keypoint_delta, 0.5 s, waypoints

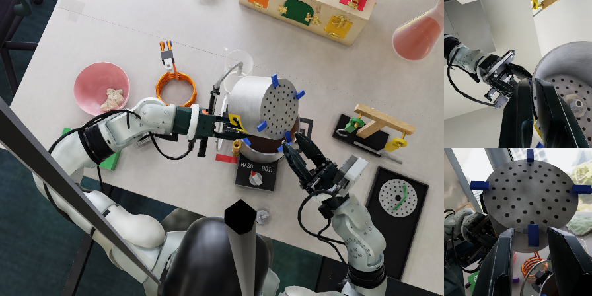R 122 653 140, -61 -22 76, 66 39 64, 25. L 44 685 166, 97 23 -13, 19 -27 95, 5. Camera 936, 0 98 20, 100 0 0

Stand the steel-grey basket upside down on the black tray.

R495499506518511516485492484 L500500500499502496500500505
